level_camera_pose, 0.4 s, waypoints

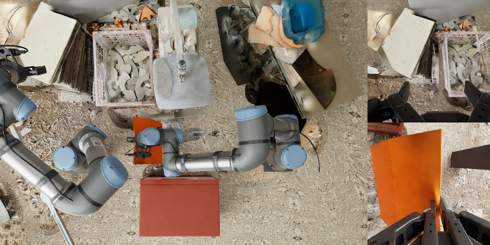R -238 1385 101, -37 93 0, -93 -37 -2, 9. L -612 1027 377, -1 88 48, 100 -1 4, 88. Camera 1736, 1 99 14, 100 -2 0
R441846275463593500407463498009 L347757344499588548600499504088

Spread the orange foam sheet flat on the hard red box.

R441842275464593500407464498000
